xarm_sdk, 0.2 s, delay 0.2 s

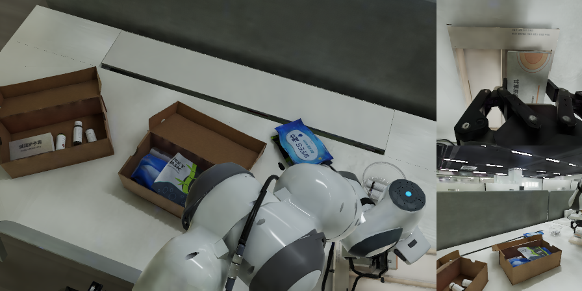R 483 -389 60, 1 -7 -100, 98 19 0, 63. Camera -11 -160 1253, 47 17 -86, 34 -94 0
arm.set_servo_cartesian([483.5, -389.2, 60.4, -179.9, 4.4, 101.2])
arm.set_gripper_position(643)

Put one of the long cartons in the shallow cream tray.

arm.set_servo_cartesian([489.5, -395.6, 39.2, -180.0, 4.8, 101.1])
arm.set_gripper_position(239)
